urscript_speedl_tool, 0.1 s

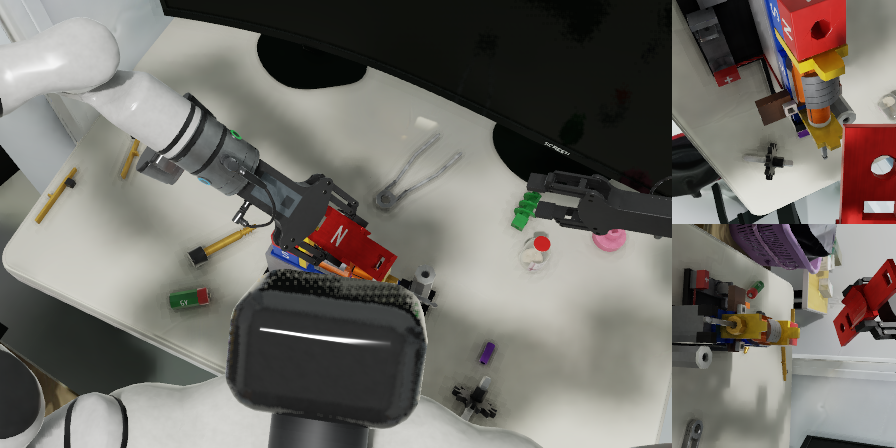R 232 700 360, -84 38 38, -37 -92 10, 52. L 6 713 318, 73 65 -23, 55 -36 75, 44. Camera 981, 0 91 42, 100 0 0

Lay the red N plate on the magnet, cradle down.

speedl(in_tool([0.000, 0.000, 0.000, -0.01, 0.02, 0.01]), a=5) # right
rq_move(43) # right
speedl(in_tool([0.086, 0.001, 0.050, 0.42, 0.75, -0.49]), a=5) # left
rq_move(255) # left
